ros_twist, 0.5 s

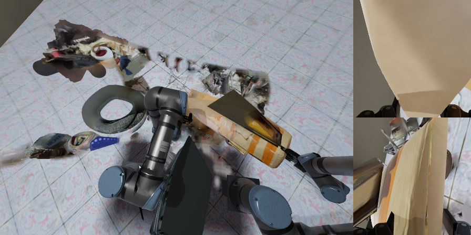R 290 -595 122, 68 67 -29, -6 -35 -93, 68. L 592 55 123, 96 -20 -21, -20 5 -98, 55. Camera 84 5 1017, 37 11 -92, 12 -99 -7

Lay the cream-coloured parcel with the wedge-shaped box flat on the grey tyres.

right_twist: {linear: {x: 0.002, y: 0.000, z: 0.050}, angular: {x: 0.00, y: 0.00, z: 0.00}}
right_gripper: {position: 0.028}
left_twist: {linear: {x: -0.001, y: 0.001, z: 0.048}, angular: {x: 0.00, y: 0.00, z: 0.00}}
left_gripper: {position: 0.015}
